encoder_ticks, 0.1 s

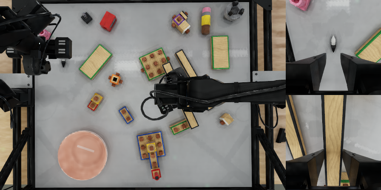R joints 0 104 68 -53 0 66, -2 -137 54, -1 -1 -100, -40 91 0, 31. L joints 44 79 50 -61 -1 135, 148 305 98, 1 0 -100, -3 -100 0, 23. Camera -5 -6 716, 1 1 -100, -1 -100 -1
2052,3237,2823,1445,2044,2798,31,2548,2946,2616,1350,2037,3581,23

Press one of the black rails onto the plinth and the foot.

2051,3237,2821,1448,2043,2798,0,2548,2946,2616,1350,2037,3581,24
